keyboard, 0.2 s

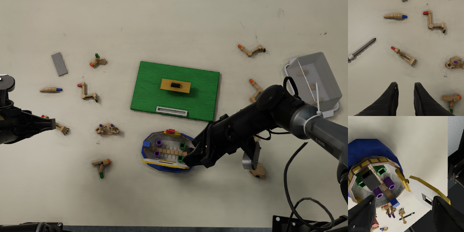R 35 757 177, -69 69 -22, -33 -57 -75, 60. L -311 671 222, 0 92 40, 100 -1 3, 17. Camera 865, -1 94 33, 100 1 0

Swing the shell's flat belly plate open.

R> a2 f3 s13 x1
